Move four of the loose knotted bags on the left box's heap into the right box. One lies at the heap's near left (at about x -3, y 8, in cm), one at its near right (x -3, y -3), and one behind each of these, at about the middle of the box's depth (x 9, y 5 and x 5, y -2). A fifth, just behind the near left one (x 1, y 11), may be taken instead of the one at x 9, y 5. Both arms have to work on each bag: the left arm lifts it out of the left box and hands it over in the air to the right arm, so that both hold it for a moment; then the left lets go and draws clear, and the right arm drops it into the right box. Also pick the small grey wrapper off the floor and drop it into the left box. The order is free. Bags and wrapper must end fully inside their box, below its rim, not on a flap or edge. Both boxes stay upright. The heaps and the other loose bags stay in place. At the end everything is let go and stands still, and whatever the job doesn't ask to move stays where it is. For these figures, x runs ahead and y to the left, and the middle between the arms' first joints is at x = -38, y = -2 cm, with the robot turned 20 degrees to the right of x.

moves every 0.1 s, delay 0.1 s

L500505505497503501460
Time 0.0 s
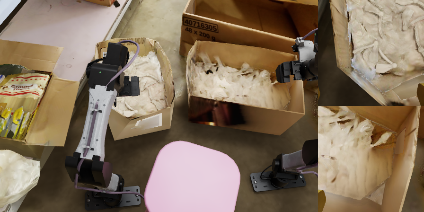C560 R617713409496588548599498511094 L465717393493589546599502510094

L501510509495505502460
L502517515491510503460
L503520519489513504471
L502521522488516504483
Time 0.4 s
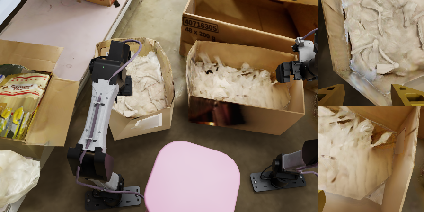C560 R617713409496588548599498511094 L466725398493594534600507501029

L503520524488517504500
L502520523488518503500
L503520523489519503500
L501511516493514502500
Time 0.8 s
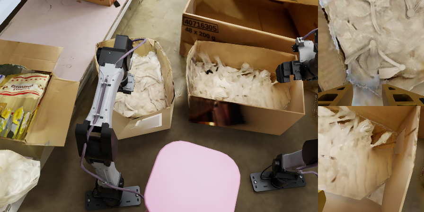C560 R617713409496588548599498511094 L466733404493598520598510486027

L501510513494513501500
L501508512495512501500
L501511514495511501500
L501507511496509501500
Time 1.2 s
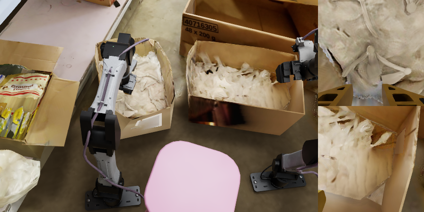C560 R617713409496588548599498511094 L467740407492599511596511473027

L500505508497508500500
L500503507498507500500
L500504507498506500500
L500505507498506500500
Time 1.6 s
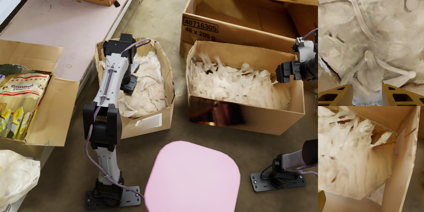C560 R617713409496588548599498511094 L467742407491599507594511467027

L500504507498505500500
L500503506498505500500
L500503506498505501500
L500501506499505500500
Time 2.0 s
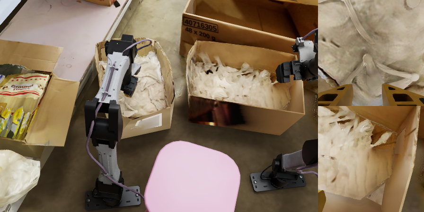C560 R617713409496588548599498511094 L467745408491600503592510463027

L500498506501504500500
L500496506502503500500
L500495505
L500495505
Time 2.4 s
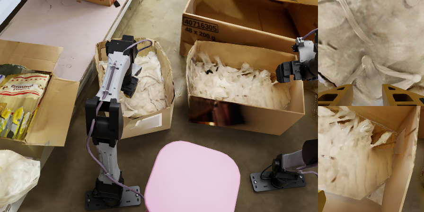C560 R617713409496588548599498511094 L467746408491600502591509461027

L500495506
L500496505
L500498503
hold
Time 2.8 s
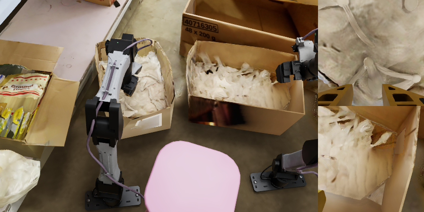C560 R617713409496588548599498511094 L467745409491600504591510460027

hold
hold
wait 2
L498509502
L496518504500501500500
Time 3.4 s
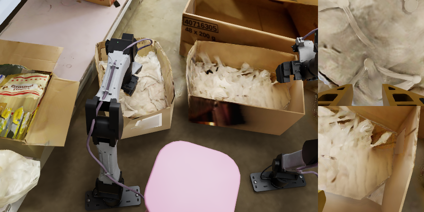C560 R617713409496588548599498511094 L467745410491599504591510459027

L496525503
L495529496496502500500
L496525494496502500500
L497521494496501500500
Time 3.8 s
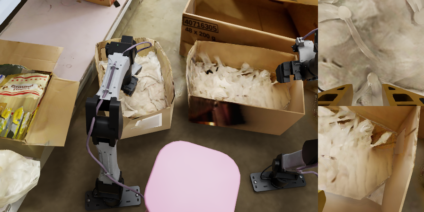C560 R617713409496588548599498511094 L466751412491599506590511458027

L498518494497500500500
L498517494
L498516493
L498514493
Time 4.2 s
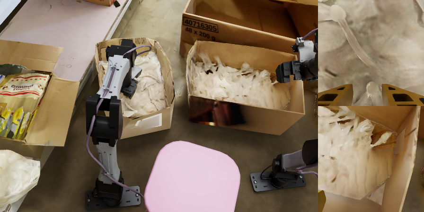C560 R617713409496588548599498511094 L466755412491599506590510458027

L499512494
L499511493
L498511493
L498510493
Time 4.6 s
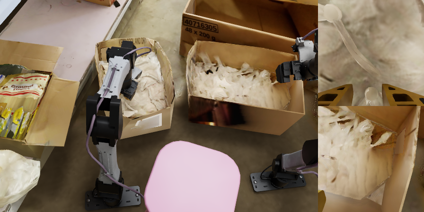C560 R617713409496588548599498511094 L466757412491599505590510458027

L499509494
L499508494
L498507493
L498507493
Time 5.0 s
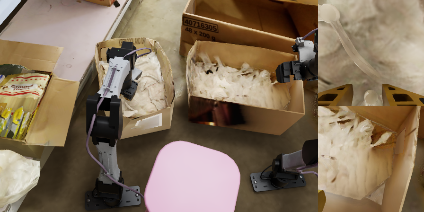C560 R617713409496588548599498511094 L466757412491599505590510458027

L499507493
L498506494
L499505494
L499505494
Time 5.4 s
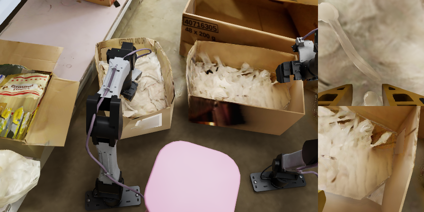C560 R617713409496588548599498511094 L466758412491599506590511458027

L499504494
L499504494
L499504495
L499503495
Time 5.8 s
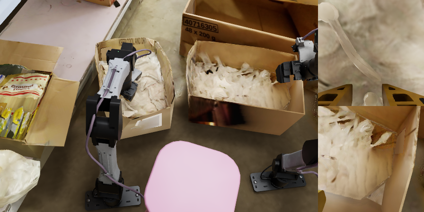C560 R617713409496588548599498511094 L466758412491599507590511458027

L500503496
L500503496
L500503496
L500503496
L500503496
L500503496
L500503496
L500503496
L500503496
L500499496499500500500
L499495496500500500500
L500495495
L501495496
L501496496
L501496496
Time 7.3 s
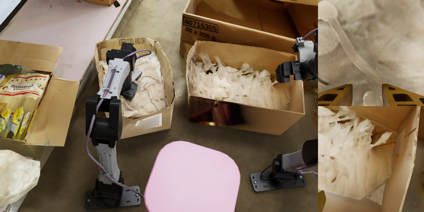C560 R617713409496588548599498511094 L466758412491599506590511458027

L501496496
L501496497
L501496497
L501496497
L501496498
L500497499
L500498501
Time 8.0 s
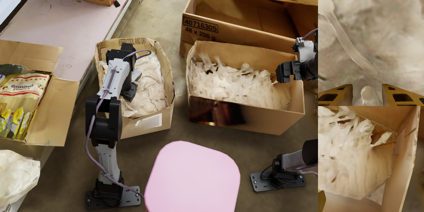C560 R617713409496588548599498511094 L466757410491600504590510457027

L501497504
L501497504
L500497505
L500497504
L500497503
L500497503
L500500503
L500503503500500500500
L500503503
L500504503
L501505503
L501505503
L500505503
L500505503
L500505503
L500505503
L500505502
L500504502
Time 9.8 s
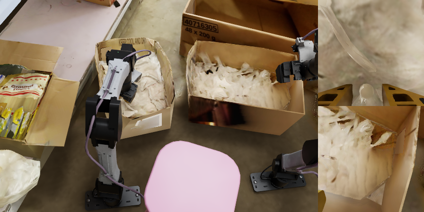C560 R617713409496588548599498511094 L466758410491600504590510458027

L501504501
L500504501
L500504501
L500503501
L501503501
L500503501
L500503501
L500503501
L501503501
L501503501
L501503501
L500503501
L500502501
L500502501
R491500498501500504460 L501503501499500500482
R483500497502499508460 L501503501499500500482
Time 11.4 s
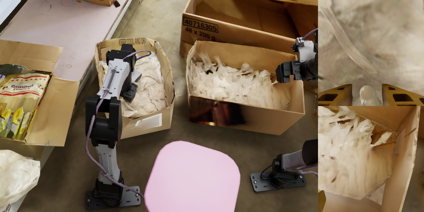C560 R617713409496588548599498511073 L465758411489599505590512458018

R468501494503499514460 L503503499498500498492
R456498492505499517477 L504503498497500498495
R459497492504499517488 L504503498497500498495
R458497491504500519500 L504503498498500497495
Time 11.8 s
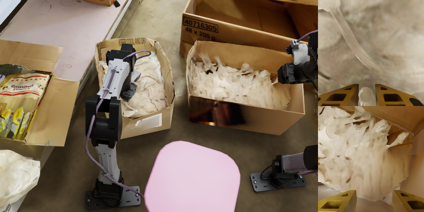C560 R606714407483584551598512514032 L464758411489599506590513458014

R456499492503501520500 L504502498498500497504
R459500491502500519500 L504502498498500498500
R458498491502501520500 L506495499498500497500
R456498491502501521500 L507487500498500497500
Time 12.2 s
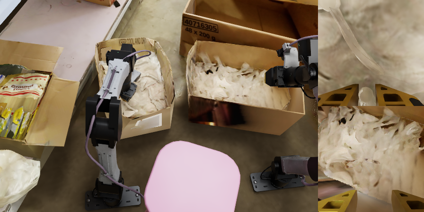C560 R595714405470579554595525516032 L464758411489599505590513458014

R460499490501501519500 L507484501498500497500
R460500489500501520500 L510474503502498495500
R458500490501501520500 L514465505506495493500
R462500490500501518500 L514462505507494492500
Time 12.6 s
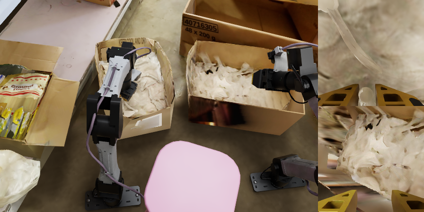C560 R581714404455569558589542519032 L466755411490599503591510459014

R463501489499501519500 L517459504509493491500
R461500490500501520500 L520457503509492490500
R465502490499501517500 L519459501509492491500
R466502491498502517500 L521457501511491490500
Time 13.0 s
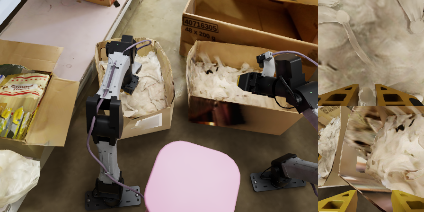C560 R566714400440555558577559524032 L470748414497600508594506468014

R464502493499503518500 L523455499511490489500
R469502494499503516500 L521454497511491490500
R469504494498504516500 L523450496512491489500
R467502496499504517500 L524448494513490489500
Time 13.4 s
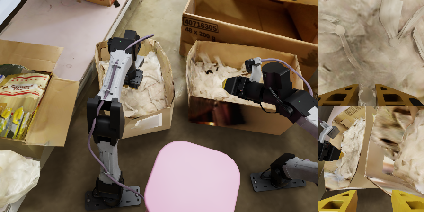C560 R553714399429541558564572528032 L476743416502599514597501477014

R470503495499503515500 L522448494513491489500
R470505496498504514500 L523446493514491489500
R466506498499503515500 L524445492514490488500
R469507499499503513500 L522449491512491489500
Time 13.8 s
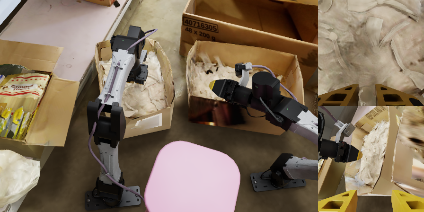C560 R541712396422525558549581531032 L483735417508597522599495485014

R469511500498503513500 L523448491513490488500
R465508501499503515500 L523447491514490488500
R469508501499503513500 L522449490513491489500
R468512502498502512500 L523447490514490488500
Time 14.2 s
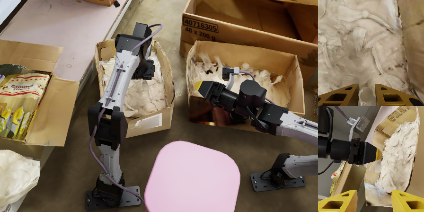C560 R530712396419511558536587534031 L489730417512595529599490492014

R469509502499502512500 L521448490514490488500
R469509502499502511500 L520449489513491489500
R481512501498502506500 L512455488511493491500
R485509503498502504500 L508458489510494493500
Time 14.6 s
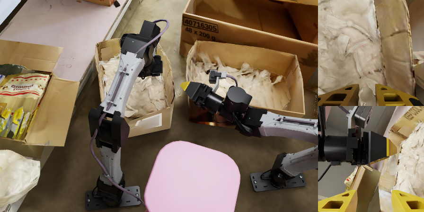C560 R520714397419499558523591535031 L496724417517592536598482499014

R486504503499502505500 L506460489510494493500
R483503503499501505500 L507459489510495494500
R484501502499501504500 L505461489510496495500
R487496502500501504500 L503461489509497495500
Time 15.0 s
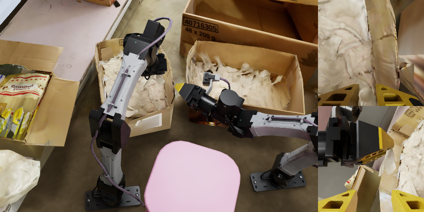C560 R516717398419497559521592534031 L499721417518590539598479503014

R490490501501501505500 L500465489508497496500
R490486502501501505500 L499465489509497496500
R489485503501500504500 L500468489508498497500
R488485504501500504500 L500468488508498497500
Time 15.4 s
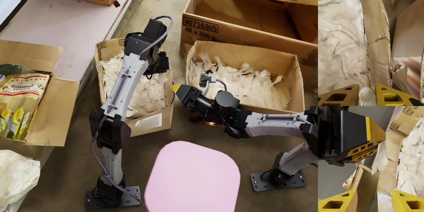C560 R514718398419497559521592533031 L501719417519589541597477505014

R490486503501500504500 L499468488508498497500
R491487502501500503500 L498467489508498497500
R493487501501500504500 L497467489508499497500
R494486500501500504500 L497467490508499497500
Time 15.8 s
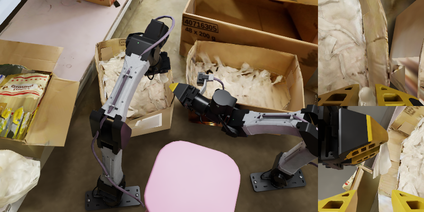C560 R512718399419497559520592533031 L501719417519589542597476507014

R495488500501500503500 L497469489508500497500
R495488500501500503500 L497469489508500497500
R495487500501500503500 L497473490507500498500
R495487500501500503500 L497482493505500499500
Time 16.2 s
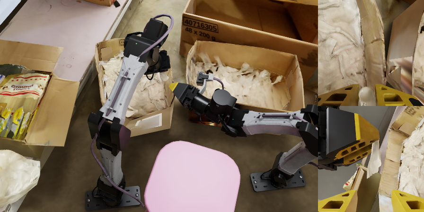C560 R512717400419496559520592533031 L501713415521586547596474505014

R496490499 L498494496
R498496500 L499503499
L500506500
L501505500
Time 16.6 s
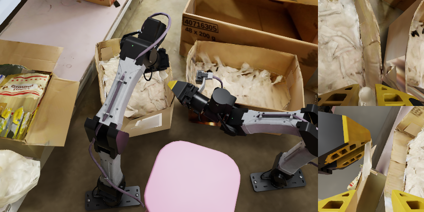C560 R511715399419494559518592534031 L501710414521584550596473505014

L501505500
L500505501
L500505501
L500505501
L500505501
L500505501
L500504501
L500503501
L500503501
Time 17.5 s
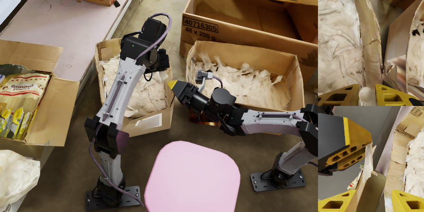C560 R511715399419494559518592534031 L501711414521585549596474505014

L500503501
L500502501
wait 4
R493498505
R488496510
